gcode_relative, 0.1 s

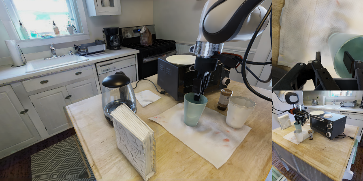R 515 -4 119, -4 11 -99, -18 98 11, 45. Camera 297 484 422, 70 -53 -48, -62 -78 -6

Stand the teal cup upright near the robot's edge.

G91 G1 X0.0 Y0.0 Z0.0 A0.0 B0.0 C0.0 S45.7
